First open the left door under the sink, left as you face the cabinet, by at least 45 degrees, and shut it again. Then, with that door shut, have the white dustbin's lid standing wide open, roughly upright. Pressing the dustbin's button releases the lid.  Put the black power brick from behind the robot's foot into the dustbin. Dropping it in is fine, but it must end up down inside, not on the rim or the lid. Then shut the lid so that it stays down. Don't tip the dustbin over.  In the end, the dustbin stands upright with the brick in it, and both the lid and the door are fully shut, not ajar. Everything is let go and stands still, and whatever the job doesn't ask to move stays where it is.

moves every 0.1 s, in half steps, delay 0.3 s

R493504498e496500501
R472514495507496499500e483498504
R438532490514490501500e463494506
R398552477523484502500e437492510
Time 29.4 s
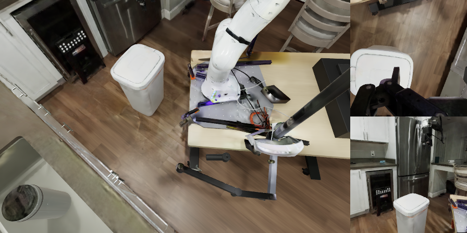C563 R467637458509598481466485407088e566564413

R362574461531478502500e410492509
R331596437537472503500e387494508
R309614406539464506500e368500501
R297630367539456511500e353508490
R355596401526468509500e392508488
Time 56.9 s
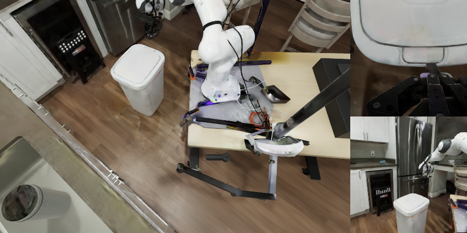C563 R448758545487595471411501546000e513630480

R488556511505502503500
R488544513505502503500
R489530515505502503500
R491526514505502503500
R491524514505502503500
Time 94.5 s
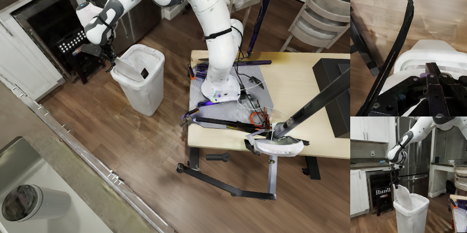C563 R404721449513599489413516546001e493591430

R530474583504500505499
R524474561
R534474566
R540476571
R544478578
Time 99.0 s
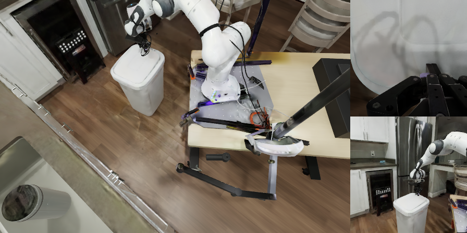C563 R440770527512599488413516547001e495630467

R491526514505500503499
R491526514505500503499
R492524512
R492522512
R494518508
R494510508
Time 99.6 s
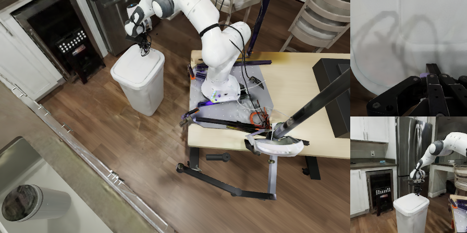C563 R440771527511599489413515547001e495631467

R495504504
R497504503
R498504501
hold
hold
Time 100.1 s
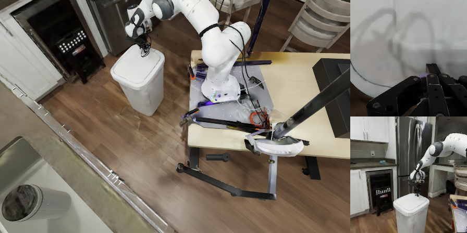C563 R439773528510599490413514547001e495633467

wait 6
R502482499
R502460499
R502420499502500499525
R503380497500500497525
R506340495500500497540
R514362485498500494540
R524350476496500493538
R529348472496500493540
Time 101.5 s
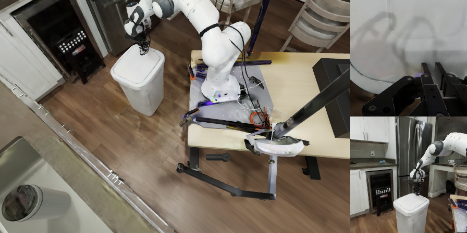C563 R437768531508599492413511547018e495630467

R532338472496500493540
R533370471495500491538
R535408470495500491528
R535446470496500493519
R534470473496500493510
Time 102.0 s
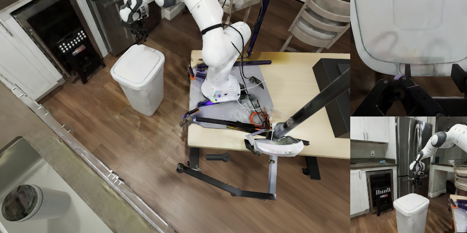C563 R435746532507599493412510547065e498616464

R531476475496500493500
R525472480498500494500
R521470484
R515472487
R509480492
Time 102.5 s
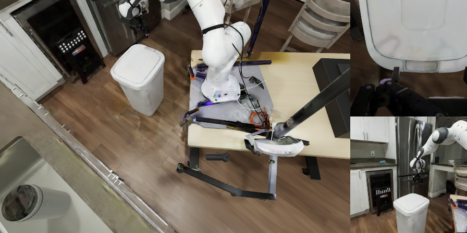C563 R437740530509599491413512547088e500610462

R503492495
R502500499
R498506501
R497508503
R495506504
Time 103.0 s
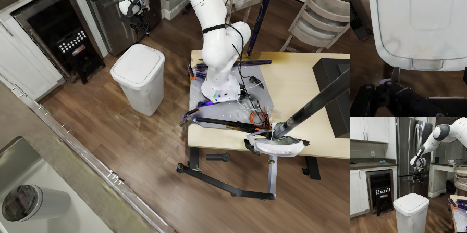C563 R439736528510599491413514547088e501605461

R494506505
R494506505
R494506505
R494506505
R494506505
R495504507
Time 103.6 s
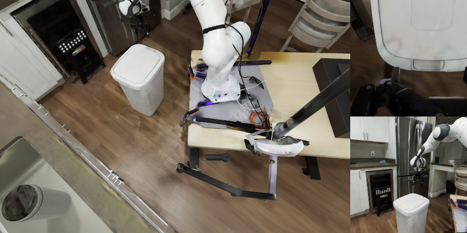C563 R440736528511599491413514547088e501605461

R495504507
R495502507
R495502504
hold
hold
hold
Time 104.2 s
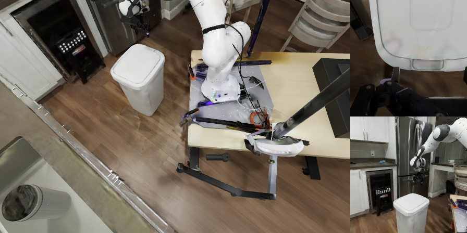C563 R439736528511599491413514547088e501606461

hold
hold
hold
hold
hold
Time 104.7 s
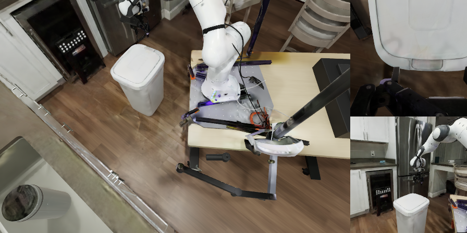C563 R439737529511599491413514547088e500606461

hold
hold
hold
hold
hold
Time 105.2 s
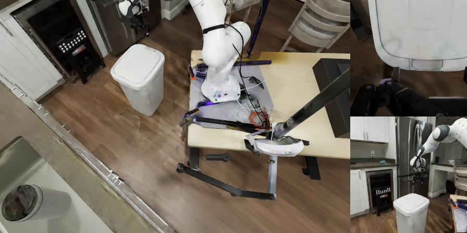C563 R439737529511599491413514547088e500606461

hold
hold
hold
hold
hold
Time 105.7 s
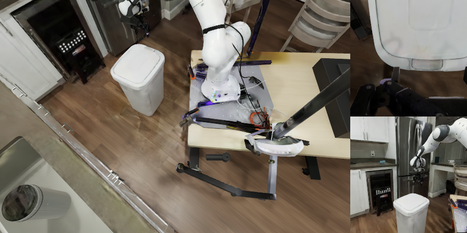C563 R439737529511599491413514547088e500606461

done
